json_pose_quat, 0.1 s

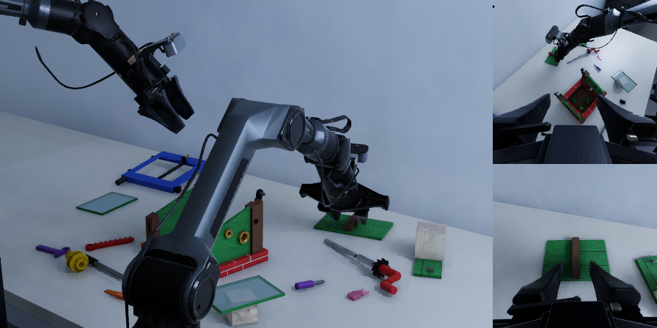R 611 -168 33, 63 15 -76, 24 -97 0, 49. L 358 26 242, 37 -56 -74, -83 -55 0, 87. Camera -577 -894 577, 73 61 -31, 64 -77 0
{"right": {"position": [0.611, -0.168, 0.033], "rotation": [0.040, -0.932, -0.114, -0.342], "gripper": 0.049}, "left": {"position": [0.358, 0.026, 0.242], "rotation": [0.171, 0.822, -0.440, 0.320], "gripper": 0.087}}

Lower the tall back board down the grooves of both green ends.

{"right": {"position": [0.609, -0.168, 0.025], "rotation": [0.038, -0.934, -0.114, -0.335], "gripper": 0.050}, "left": {"position": [0.358, 0.026, 0.243]}}
